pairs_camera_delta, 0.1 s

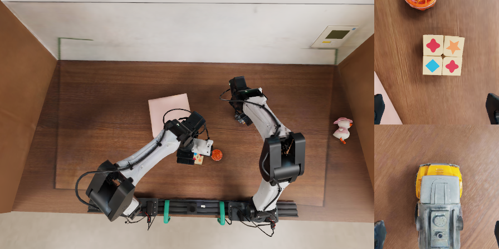R 270 -61 877, 37 9 92, 55 78 -30, 94. L 17 111 800, 22 38 90, -16 92 -35, 89. Camera 903, -1 -33 -94

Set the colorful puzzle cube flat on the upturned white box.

R: rotation rx=+0.0 ry=-0.1 rz=+0.0 grip=+1 | L: position x=+10 y=+11 z=+12 rotation rx=+1.1 ry=-0.6 rz=+1.0 grip=+1
